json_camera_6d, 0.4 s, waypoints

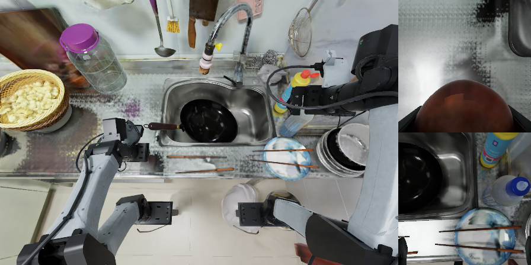R 297 -77 469, 3 -7 100, 100 2 -3, 98. L -236 78 681, 2 11 99, 100 1 -2, 63. Camera 709, -2 -42 -91
{"right": {"position": [0.297, -0.077, 0.469], "rotation": [0.021, -0.998, -0.066, 0.999, 0.022, -0.026], "gripper": 0.098}, "left": {"position": [-0.236, 0.078, 0.681], "rotation": [0.013, -0.994, 0.106, 1.000, 0.010, -0.023], "gripper": 0.063}}

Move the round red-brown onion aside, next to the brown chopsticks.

{"right": {"position": [0.297, -0.077, 0.469], "rotation": [0.021, -0.998, -0.066, 0.999, 0.022, -0.026], "gripper": 0.098}, "left": {"position": [-0.202, 0.100, 0.690], "rotation": [0.049, -0.994, 0.101, 0.998, 0.044, -0.052], "gripper": 0.057}}
